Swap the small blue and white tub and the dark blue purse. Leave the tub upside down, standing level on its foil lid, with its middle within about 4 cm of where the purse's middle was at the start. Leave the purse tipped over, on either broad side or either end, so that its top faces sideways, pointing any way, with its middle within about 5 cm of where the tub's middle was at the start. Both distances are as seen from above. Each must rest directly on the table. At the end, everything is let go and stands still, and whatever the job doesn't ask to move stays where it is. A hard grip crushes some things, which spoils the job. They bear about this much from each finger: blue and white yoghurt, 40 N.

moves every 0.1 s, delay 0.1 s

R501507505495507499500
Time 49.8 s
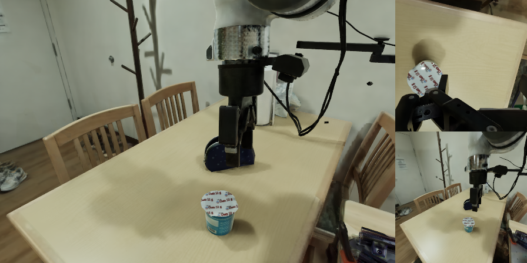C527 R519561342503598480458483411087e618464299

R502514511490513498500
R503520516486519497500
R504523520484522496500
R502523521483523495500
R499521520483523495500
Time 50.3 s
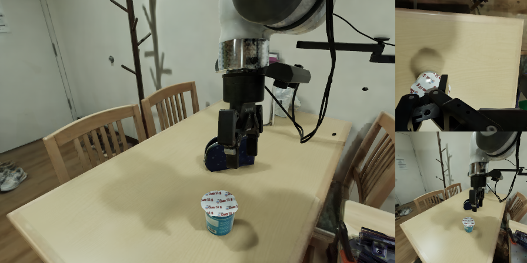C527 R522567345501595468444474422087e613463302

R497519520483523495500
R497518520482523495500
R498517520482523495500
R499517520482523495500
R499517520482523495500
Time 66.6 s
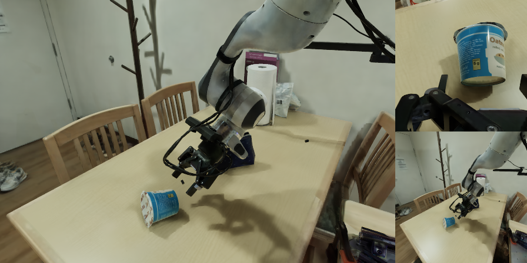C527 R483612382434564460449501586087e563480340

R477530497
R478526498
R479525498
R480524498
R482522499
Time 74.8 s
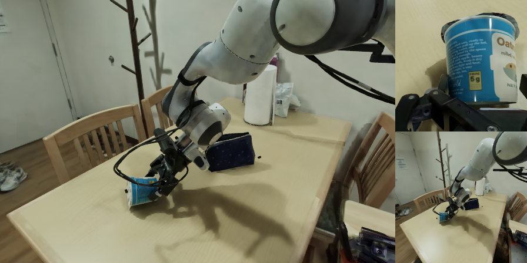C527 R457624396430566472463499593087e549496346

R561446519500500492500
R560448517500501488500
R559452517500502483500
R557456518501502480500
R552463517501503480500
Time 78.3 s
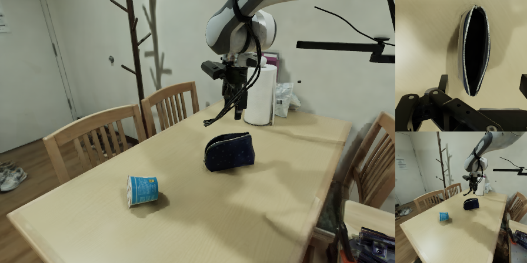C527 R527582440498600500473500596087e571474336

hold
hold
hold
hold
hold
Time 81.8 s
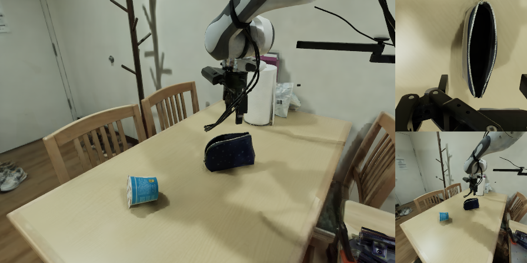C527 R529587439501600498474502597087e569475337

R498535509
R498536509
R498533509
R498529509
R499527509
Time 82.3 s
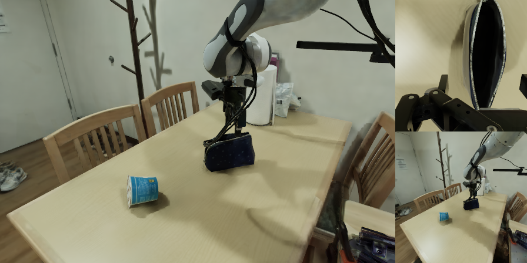C527 R529598438501600498476502597087e565478339

R498525509
R498523509
R498520509
R499519509
R499518509
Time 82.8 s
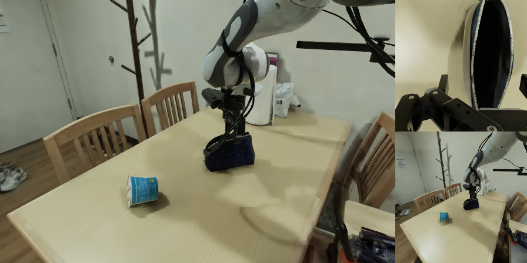C527 R529604439501600498476502597087e563481341

R499517509
R499517509
R498516508
R498513508
R499510508
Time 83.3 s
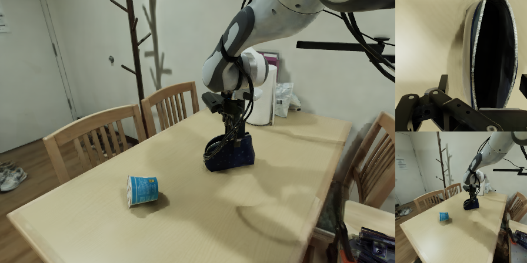C527 R529607439501600498476502597087e561482342

R499508508501501500460
R499508508501501500460
R499507508501500500460
R499505507501500500460
R499503506501500500460
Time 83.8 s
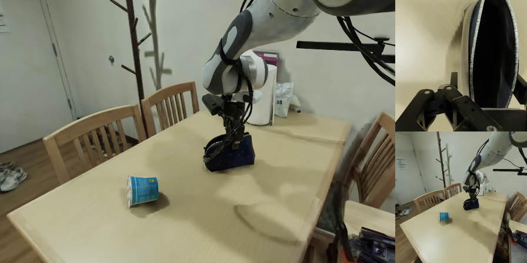C527 R529609439500600499477501597061e560483343

R499500504500500500460
R499499501500500500460
R499499501500500500462
R500499500500500500471
R500500499500500500471
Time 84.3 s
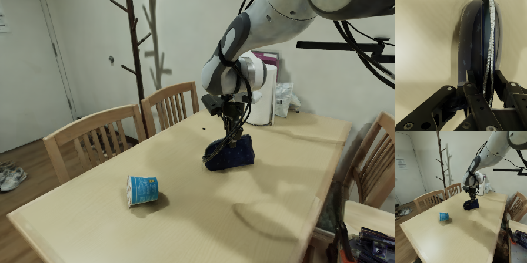C527 R528610441500600500477500597028e560484343

R500500499499500500471
hold
hold
hold
hold
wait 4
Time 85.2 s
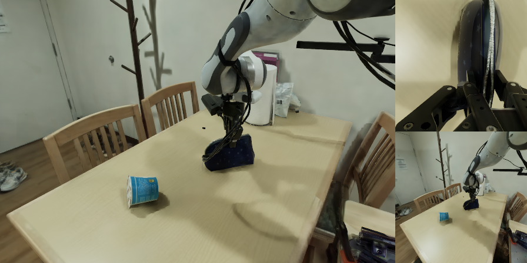C527 R528610441500600499477501597028e560484343

R499485495
R499470491498501499490
R497460482494502499490
R495453473491503499490
R495456464486505499490
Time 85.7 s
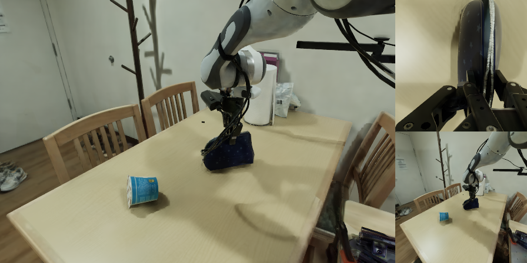C527 R527605439500600495476505597028e560483343

R496461460482507498490
R498470458480508497490
R497477459478509496490
R495483460477510497490
R493487461477510497490
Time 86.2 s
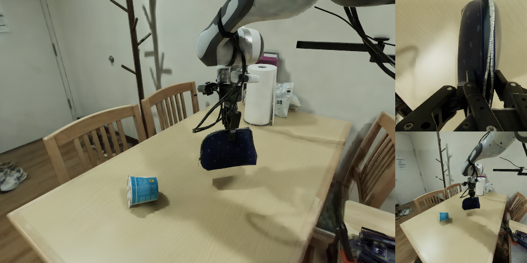C527 R524594423500595469481530593028e563481342

R492493463477510496490
R492496464477510496490
R491500464477509495490
R491501464476509495490
R491504463476509495490
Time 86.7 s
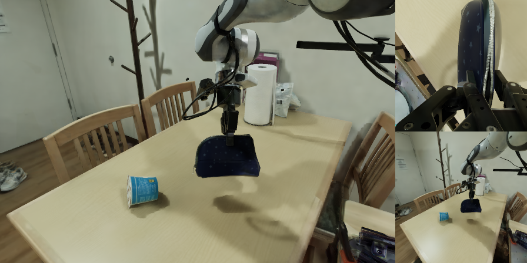C527 R521592407497580441489559580028e561485347

R491505463476509495490
R491508462476509494490
R491510461476509494490
R491513460478509493490
R492516460480508493490
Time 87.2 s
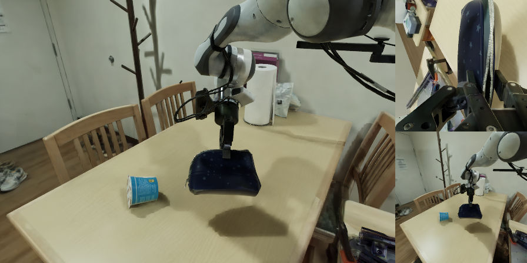C527 R517595391492557418495581558028e558492353

R494514467484506494490
R495517467487505494490
R495519466489505494490
R497515472491504494490
R499517477494504494490
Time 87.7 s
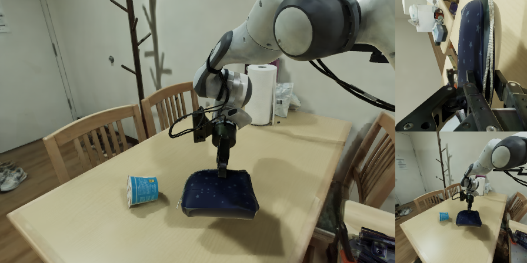C527 R514603379489541409499591541028e555499357

R501519482496503494490
R502516488498503494490
R502517492499503495490
R502517496500502495490
R503516498501502495490
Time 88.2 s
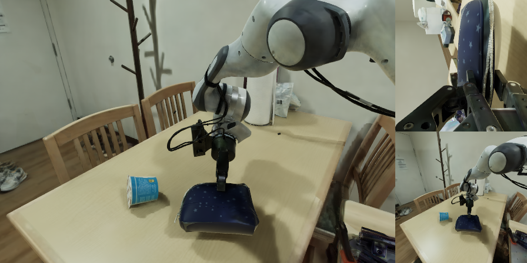C527 R513609373488535407501594535028e553503358

R503515499502502496490
R502514500502501496490
R502513500502501496490
R502512501502501497490
R502513501502501497490
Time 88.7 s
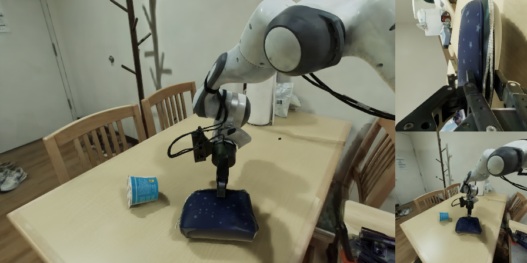C527 R513613372488535407502594535028e552505359

R502512502502500497490
R502509502502500497490
R502507502502500497490
R502505502502500497490
R502504502502500497490
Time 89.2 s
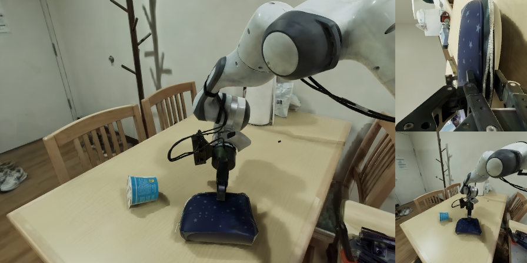C527 R513616372488535407503594535028e552507360

R502503502502500497490
R503503502502500497490
R503503502502500497490
R503503501502500497490
R503503501502500497490
R503503501502500497490
R503503501502500497490
R503502501
R502502500
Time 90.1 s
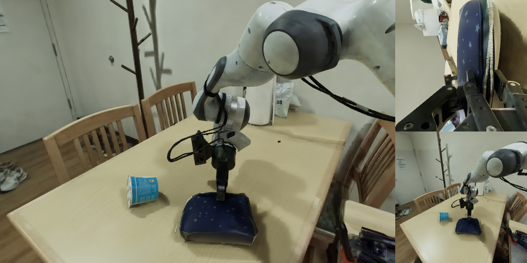C527 R513616373488536407504593536028e552507360

R502501499
R502501499
R502501499
R502501499
R502501499500500500540
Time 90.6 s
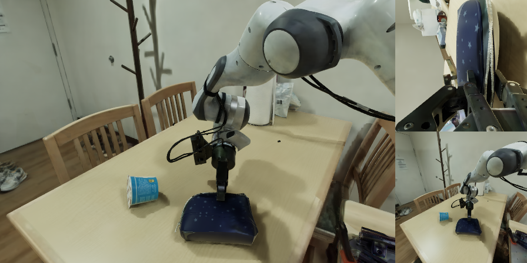C527 R513616373488537408505593536027e552506360

R502501499500500500540
R502501499500500500540
R500495495498500502540
R499493495497500502540
R498493496497499502535
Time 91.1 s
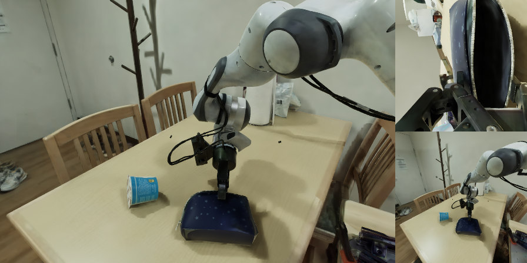C527 R514618374488539409507592538057e552506360

R498492496498499502526
R498493497498499502517
R498495499499500502508
R498496500
R498498500
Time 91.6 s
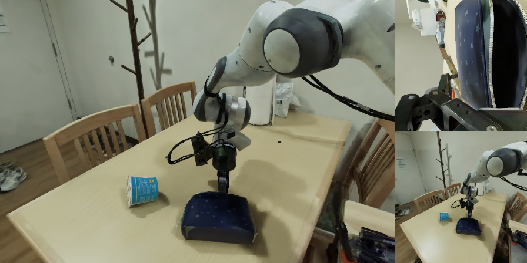C527 R514617373489537408506593537087e552506360

R498499500
hold
hold
hold
hold
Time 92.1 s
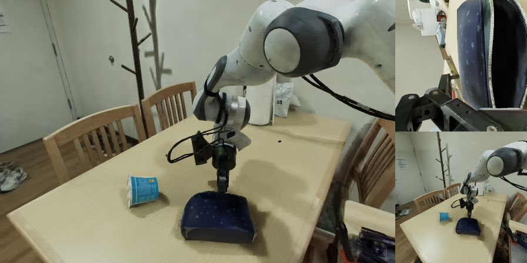C527 R514616373488537408505593537087e552506360

R503499515
R505497530
R505497530
R506493537
R508490540
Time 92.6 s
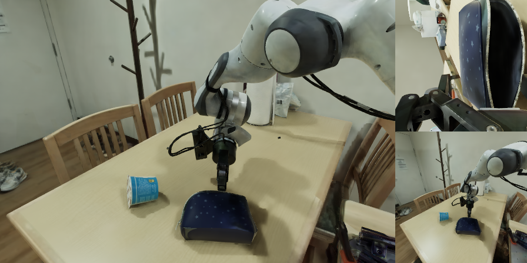C527 R514614378486537408504593537087e553506361

R503487539502499501500
R499485537505498502500
R491489528510499505500
R484494521514499508500
R477498514518500512500
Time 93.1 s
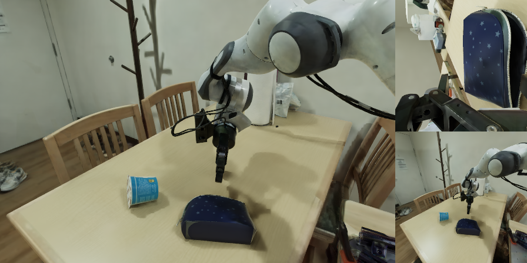C527 R513607389483541410498591542087e556506363

R472501511521501515500
R471503506522501516500
R473503504522502517500
R474503503521503517500
R475502503521503517500
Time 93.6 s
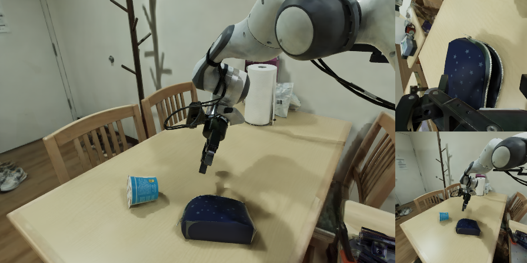C527 R501606394473557422481576562087e557498357

R475502503521503517500
R475502503521503517500
R474502503522503517500
R474502503522503517500
R475501503521503517500
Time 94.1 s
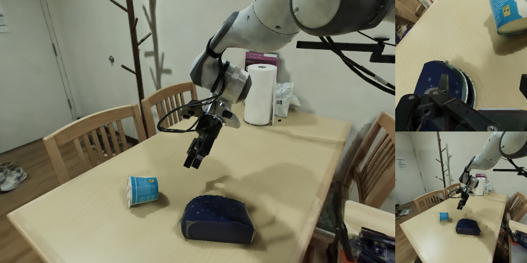C527 R489606397456567440468551580087e558490350

R475501503521503517500
R478501503520502516500
R481501503518502513500
R485501503516502511500
R491501502511502507500
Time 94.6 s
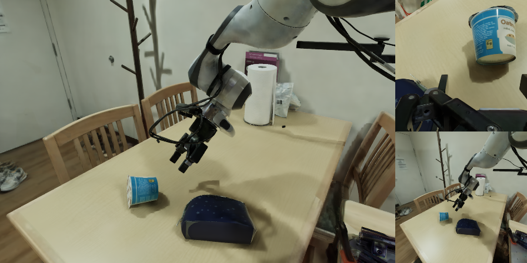C527 R479606398440567457461523589087e560485345

R494502502509502505500
R494502502508502505500
R493502503508502505500
R493502502509502505500
R493502502509502504500
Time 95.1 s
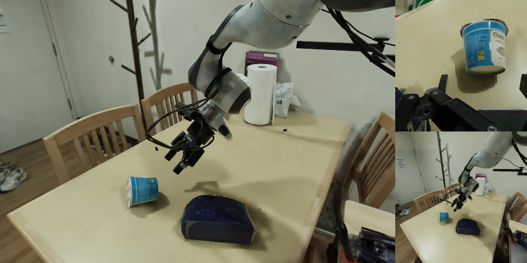C527 R475606399433565464461510591087e560484344

R493502502508502504500
R496502501506501502500
R499503501504501501500
R502503501503501500500
R502503501
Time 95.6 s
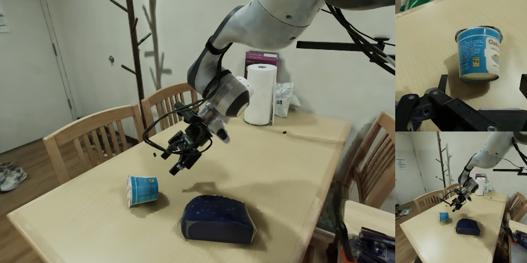C527 R472606400430563468460502592087e560484343

R503503501
R503503501
R502502500
hold
hold
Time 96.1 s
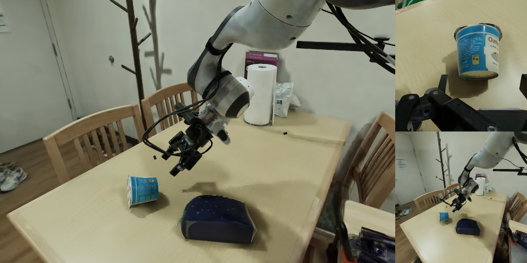C527 R472606400430564470461500592087e560483343

hold
hold
hold
hold
hold
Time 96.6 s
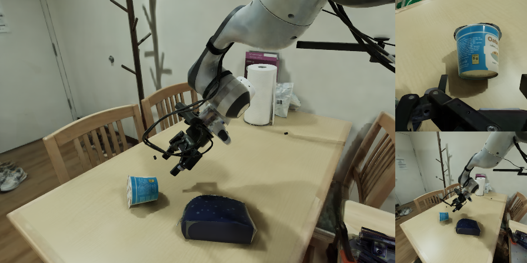C527 R473606400429565471462500592087e560483343

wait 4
R491512498
R483524496500501500500
R482527496
R478536496
R474539498
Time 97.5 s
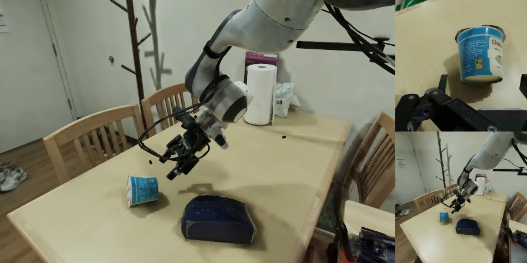C527 R470609397428563471462500593087e559484343

R477532502
R475531502
R475529502
R477525503
R478524502
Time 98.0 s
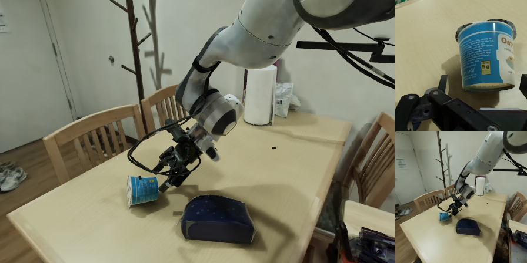C527 R463618394429563471463501593087e554490346

R480522503
R482521503
R484519503
R485518503
R486517502
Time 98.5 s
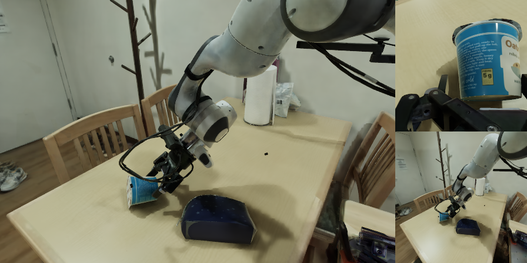C527 R459622393429564471463501593087e551494346

R486517502
R486517502
R489515502
R491514503
R493512504
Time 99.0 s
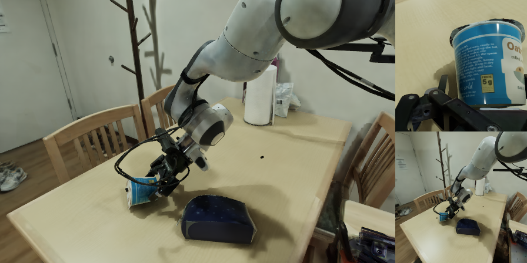C527 R456624392429564471463501593087e549496347

R494511504
R494510504501501499460
R494510504501501499460
R494509504501500499460
R496508502500500499460
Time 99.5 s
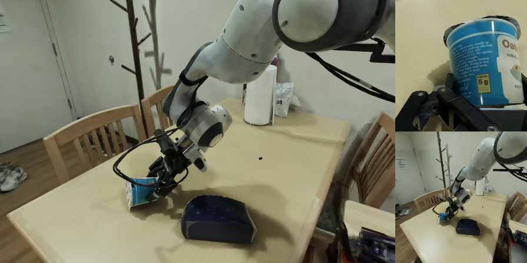C527 R455625393428564471463500593074e548497347

R499508501500500499460
R501508500500500498460
R502508500500500498460
R502508500
R502507500
R502507500
R502507500
R502507500
R502507500
R502507500
R502507500
R502507500
R502507500
R502507500
R502507500
R506491502
R509475505500500496490
R517463509502500492490
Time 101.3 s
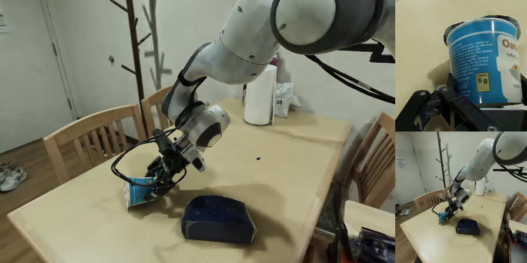C527 R454625394428564472463500593072e548497347

R524452512503500488490
R531446514505501483490
R537446513507501479490
R542452511507502476490
R545459509508502475490
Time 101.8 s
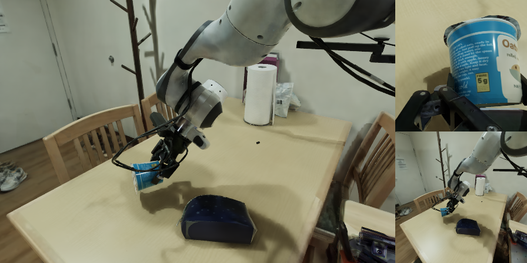C527 R460614402441578477462498592072e550490341

R547466509508503475490
R549471510508503475490
R549474511508503474490
R549476512508503474490
R549478512508503475490
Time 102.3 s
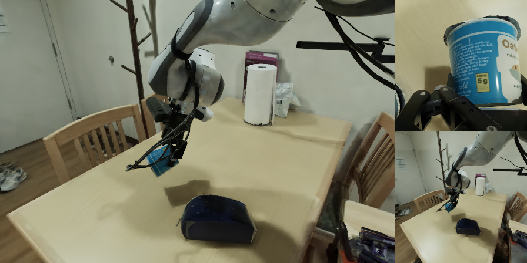C527 R473605410469595490461497592072e553484333

R548479511507503475490
R549481512506503475490
R548482514506504474490
R548484516507504474490
R547488519508504473490
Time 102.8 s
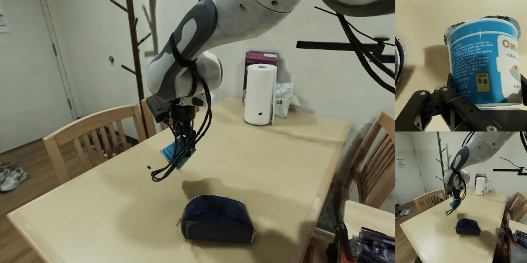C527 R487601416499600504461496592072e551483328

R547492521509504472490
R547495522509504472490
R548498524510504471490
R550498526510504471490
R552500527511504471490
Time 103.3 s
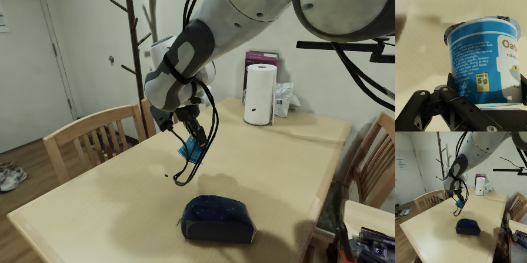C527 R501601424529594516460497592072e545487325

R553500528511504471490
R553503529511504473490
R553505529510504474490
R544502523508504480490
R543505522507504482490
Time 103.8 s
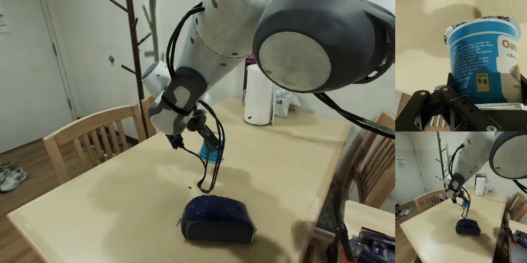C527 R516606433555579527459497591072e536498324

R543507522506504484490
R539504519505504487490
R535509517504503490490
R530511515504503492490
R524508513503503494490
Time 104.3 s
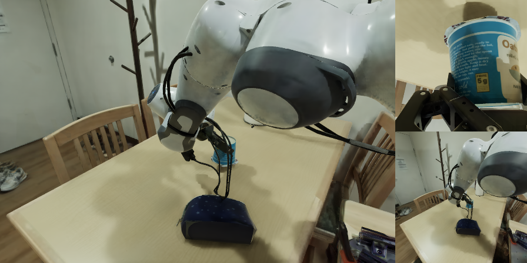C527 R526612439566569531460498592072e531507326

R519509510503503496490
R514508508502503497490
R511507506501503498490
R509506504
R509506503
